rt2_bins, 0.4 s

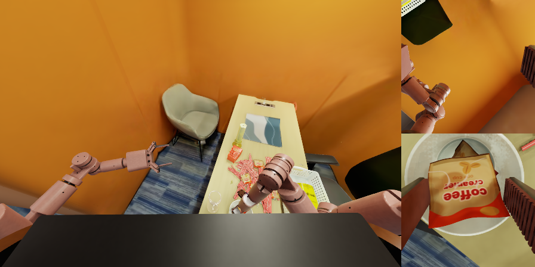R 210 -191 121, 0 0 -100, 45 -89 0, 58. L 408 141 285, 22 -98 0, 80 18 57, 81. Base. Camera 60 0 795, 69 0 -73, -1 -100 0

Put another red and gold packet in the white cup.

0 126 129 92 129 129 130 78 128 128 128 128 128 128 0 128 128 128
